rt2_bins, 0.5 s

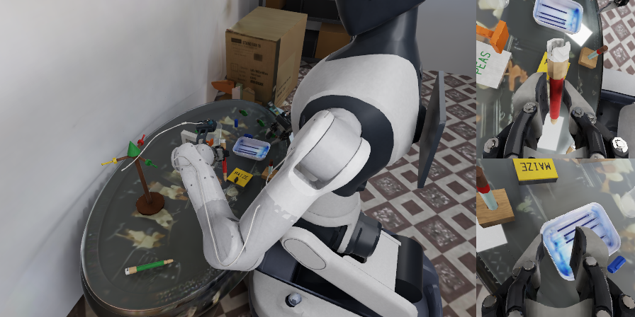R 302 -261 103, 46 71 -52, 89 -36 29, 31. L 379 10 215, 6 -81 -58, -92 -27 29, 15. Camera -47 700 958, 34 -64 -69, -89 -47 0

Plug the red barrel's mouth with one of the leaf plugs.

0 163 88 123 73 131 177 194 128 128 128 128 128 128 255
